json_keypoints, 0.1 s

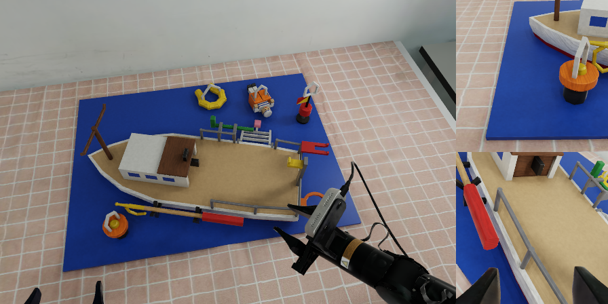R 224 -135 158, 73 51 -46, 67 -68 30, 44. L 176 288 128, 93 -5 -35, -8 -100 -6, 101. Camera 14 24 779, 53 -10 -84, -19 -98 0
{"right": {"points": [137.1, -196.5, 213.4, 203.1, -113.5, 148.8, 245.8, -157.3, 167.7]}, "left": {"points": [63.4, 293.9, 170.6, 171.0, 227.4, 124.9, 180.1, 348.2, 131.6]}}

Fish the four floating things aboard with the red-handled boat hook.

{"right": {"points": [166.7, -130.1, 206.4, 224.7, -45.9, 137.6, 266.9, -72.9, 162.9]}}
